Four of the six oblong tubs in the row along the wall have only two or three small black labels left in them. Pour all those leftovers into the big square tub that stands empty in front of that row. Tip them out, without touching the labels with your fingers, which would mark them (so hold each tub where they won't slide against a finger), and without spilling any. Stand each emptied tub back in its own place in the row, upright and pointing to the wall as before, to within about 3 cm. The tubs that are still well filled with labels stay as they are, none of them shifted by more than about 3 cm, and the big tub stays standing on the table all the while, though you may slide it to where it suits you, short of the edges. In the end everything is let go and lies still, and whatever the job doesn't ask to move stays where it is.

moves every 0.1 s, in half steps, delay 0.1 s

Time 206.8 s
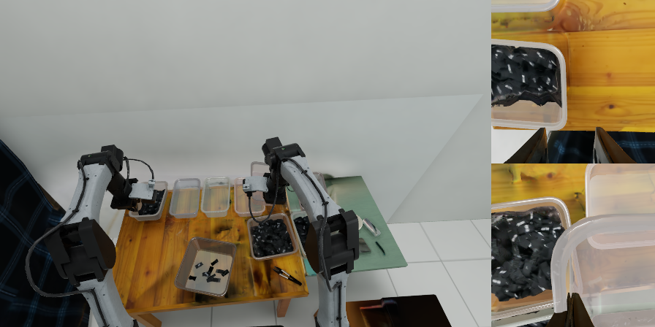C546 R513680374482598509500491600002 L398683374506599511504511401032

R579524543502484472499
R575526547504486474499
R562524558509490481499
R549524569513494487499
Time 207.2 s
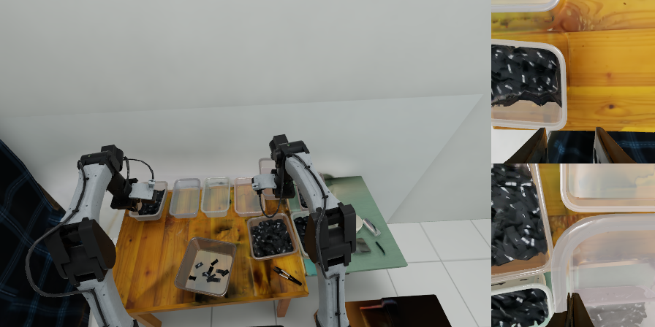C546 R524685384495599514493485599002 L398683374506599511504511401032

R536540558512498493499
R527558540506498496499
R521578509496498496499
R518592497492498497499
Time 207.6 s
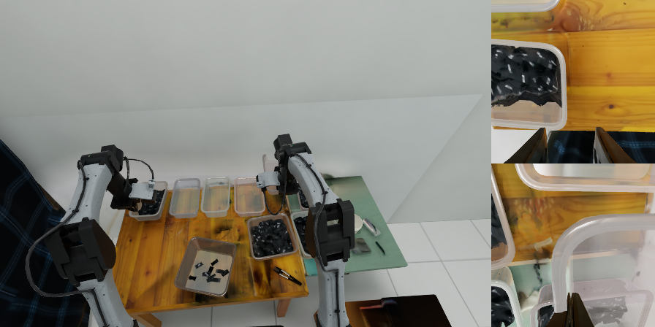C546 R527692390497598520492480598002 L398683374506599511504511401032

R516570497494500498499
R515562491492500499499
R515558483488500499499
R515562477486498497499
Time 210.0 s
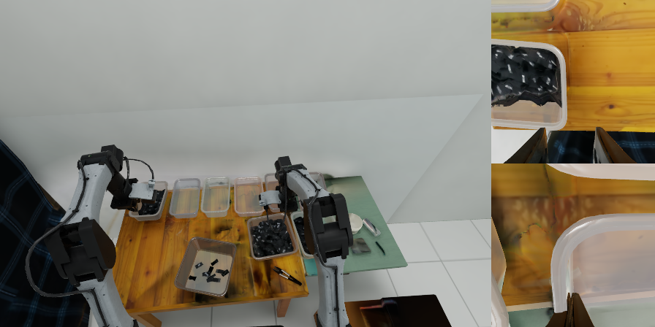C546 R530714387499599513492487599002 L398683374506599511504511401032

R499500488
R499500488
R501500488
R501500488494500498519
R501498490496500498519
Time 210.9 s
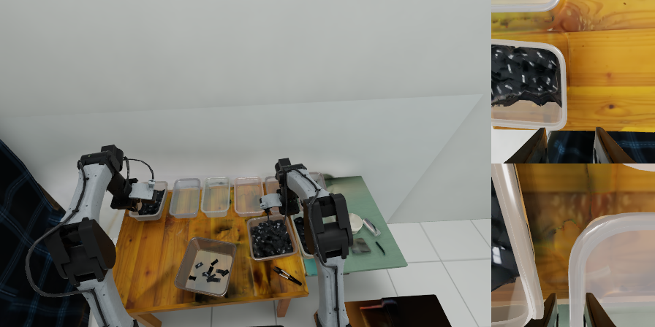C546 R531714381500600503491497600020 L398683374506599511504511401032

R500410502
R498400504504500500500
R497392516512500501500
R494388526520502503500
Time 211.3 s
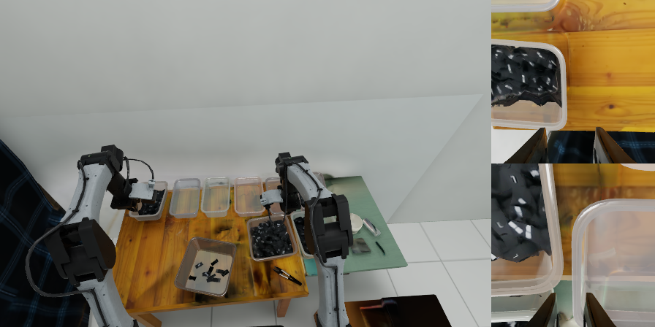C546 R531703380501600499491501600020 L398683374506599511504511401032

R495398508522500505500
R493402490522500505500
R493416490522500505500
R494432498520500503500
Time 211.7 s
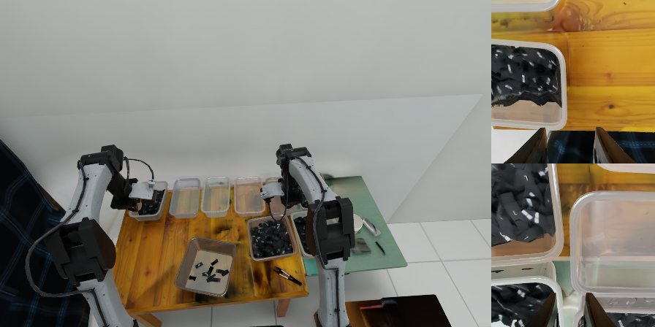C546 R531695379501600502491498600020 L398683374506599511504511401032

R497454508518502503500
R497470512514502503500
R495472512514502503500
R495472512516502503500
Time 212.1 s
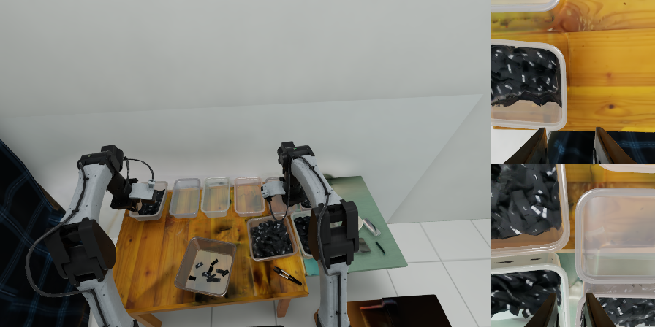C546 R532691378500600504491497600020 L398683374506599511504511401032

R495472512516502503500
R495474516514502503500
R495482520512502503500
R495494516508502501500
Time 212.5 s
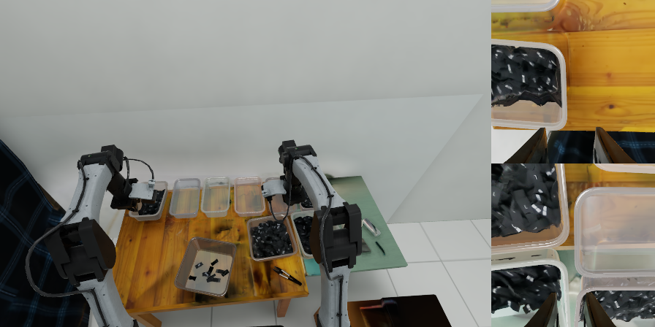C546 R532688378500600507492493599020 L398683374506599511504511401032

R497496514506500502500
R497496510
R498498506
R498498504
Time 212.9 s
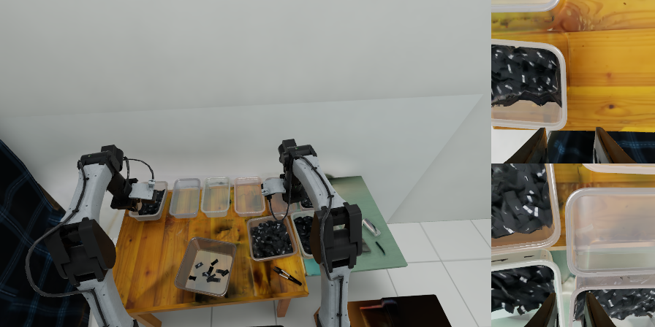C546 R531688379499600510492490599020 L398683374506599511504511401032

R498498502
hold
hold
hold
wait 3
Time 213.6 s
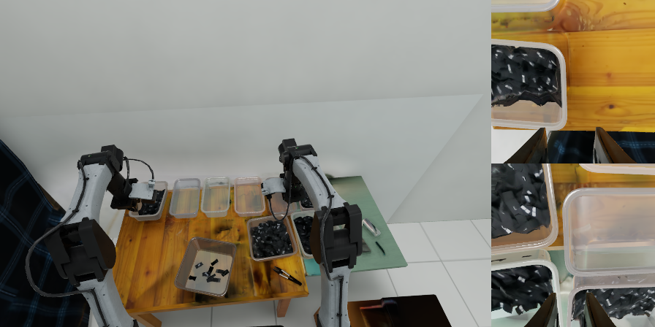C546 R531688380499599510492490599020 L398683374506599511504511401032

hold
hold
hold
hold
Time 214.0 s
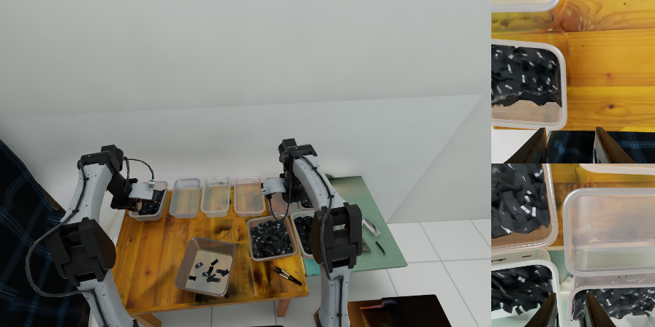C546 R531688380499599510492490599020 L398683374506599511504511401032

hold
hold
hold
hold
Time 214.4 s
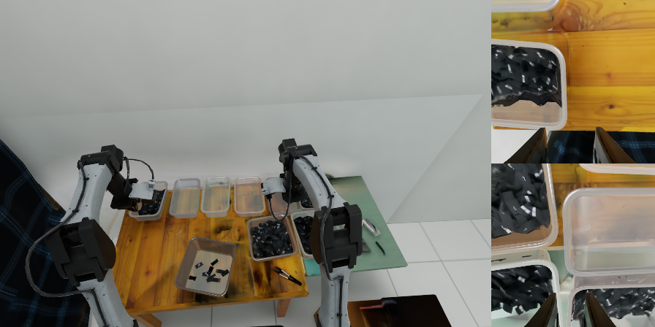C546 R531688380499599510492490599020 L398683374506599511504511401032

done
